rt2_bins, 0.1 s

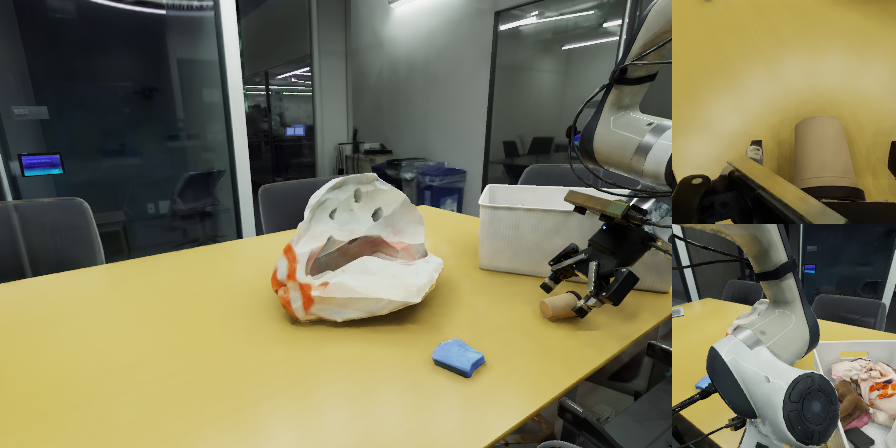R 364 -70 28, 26 59 -76, 91 -42 -1, 85. Camera 2 537 343, 86 -43 -26, -45 -89 -3

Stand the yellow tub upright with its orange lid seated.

0 128 128 128 128 128 128 0
